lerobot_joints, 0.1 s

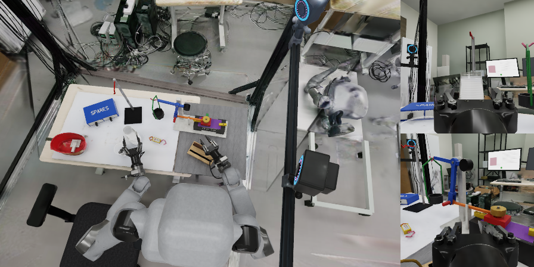R joints -74 66 12 115 14 -15 -13, 477 -20 148, 77 60 -21, 61 -79 0, 33. L joints 90 -52 -16 -105 -18 -32 -47, 435 413 163, 91 37 19, 37 -93 0, 72. Camera 62 -32 1294, 36 2 -93, 10 -99 1
{"right_j1.pos": -74.0, "right_j2.pos": 66.2, "right_j3.pos": 12.1, "right_j4.pos": 114.8, "right_j5.pos": 14.4, "right_j6.pos": -15.2, "right_j7.pos": -12.7, "right_grip.pos": 38, "left_j1.pos": 89.8, "left_j2.pos": -52.4, "left_j3.pos": -16.4, "left_j4.pos": -105.1, "left_j5.pos": -18.5, "left_j6.pos": -32.0, "left_j7.pos": -47.3, "left_grip.pos": 82}

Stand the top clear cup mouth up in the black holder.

{"right_j1.pos": -74.0, "right_j2.pos": 66.2, "right_j3.pos": 12.1, "right_j4.pos": 114.8, "right_j5.pos": 14.4, "right_j6.pos": -15.2, "right_j7.pos": -12.7, "right_grip.pos": 38, "left_j1.pos": 86.9, "left_j2.pos": -53.4, "left_j3.pos": -17.5, "left_j4.pos": -102.9, "left_j5.pos": -20.1, "left_j6.pos": -30.7, "left_j7.pos": -44.2, "left_grip.pos": 82}
